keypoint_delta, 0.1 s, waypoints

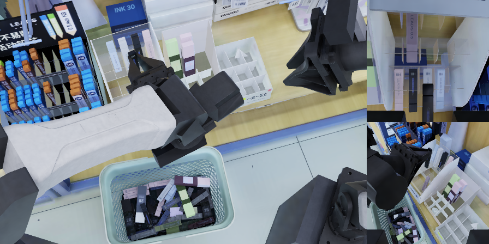R 166 551 296, -79 58 21, 26 1 97, 27. L -83 616 359, -41 57 72, -88 -4 -47, 10. Camera 775, 0 93 37, 100 0 0

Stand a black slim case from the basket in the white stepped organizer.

R500500501499501493501501502 L497504501505495506495495501
